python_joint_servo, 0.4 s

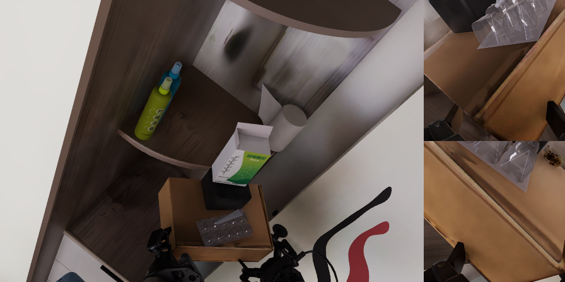R joints -147 -52 -131 -51 141 -85, 230 -443 407, 85 12 -51, 41 -75 52, 88. L joints -144 -75 -128 -1 106 23, 258 -235 412, 74 -55 -40, -68 -56 -48, 88. Camera -125 197 1415, 51 -44 -74, -22 -90 38
right.servo_j([-2.564, -0.905, -2.291, -0.896, 2.468, -1.486])
right.gripper.move(0.088)
left.servo_j([-2.518, -1.315, -2.236, -0.018, 1.852, 0.410])
left.gripper.move(0.088)

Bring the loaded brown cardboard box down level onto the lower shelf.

right.servo_j([-2.561, -0.905, -2.354, -0.830, 2.476, -1.486])
right.gripper.move(0.087)
left.servo_j([-2.521, -1.343, -2.283, 0.057, 1.846, 0.412])
